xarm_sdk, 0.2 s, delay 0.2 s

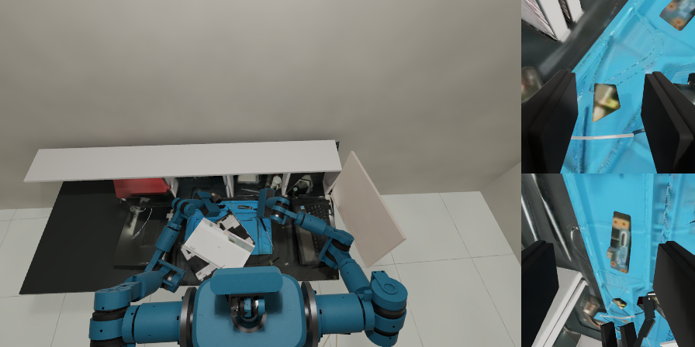R 566 -38 90, 39 37 -85, -92 16 -35, 44. L 599 154 47, 35 -56 -75, -85 -53 0, 31. Camera -85 -18 1400, 54 -3 -84, -4 -100 1
right.set_servo_cartesian([566.0, -37.9, 89.8, -157.6, 23.6, -90.7])
right.set_gripper_position(516)
left.set_servo_cartesian([598.9, 154.5, 46.7, 179.7, -41.5, -57.6])
left.set_gripper_position(362)

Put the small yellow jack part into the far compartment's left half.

right.set_servo_cartesian([564.8, -34.0, 90.4, -157.5, 23.6, -90.2])
right.set_gripper_position(526)
left.set_servo_cartesian([587.4, 171.2, 78.9, 179.7, -41.5, -57.7])
left.set_gripper_position(538)
